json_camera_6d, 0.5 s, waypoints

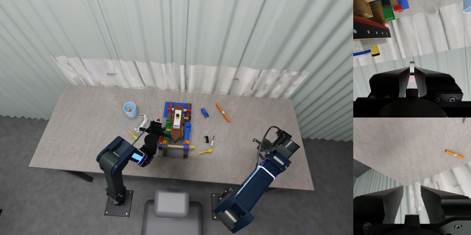R 432 141 892, 31 -8 95, -78 -59 21, 31. L -103 23 1057, 14 -77 62, -97 -25 -9, 8. Camera 1173, 0 -47 -88
{"right": {"position": [0.432, 0.141, 0.892], "rotation": [-0.543, 0.804, 0.243, -0.781, -0.589, 0.206], "gripper": 0.031}, "left": {"position": [-0.103, 0.023, 1.057], "rotation": [-0.220, 0.590, 0.777, -0.965, -0.248, -0.086], "gripper": 0.008}}

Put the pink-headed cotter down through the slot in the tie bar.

{"right": {"position": [0.360, 0.035, 0.949], "rotation": [-0.269, 0.940, 0.211, -0.960, -0.242, -0.143], "gripper": 0.032}, "left": {"position": [-0.103, 0.023, 1.057], "rotation": [-0.220, 0.590, 0.776, -0.965, -0.248, -0.086], "gripper": 0.000}}
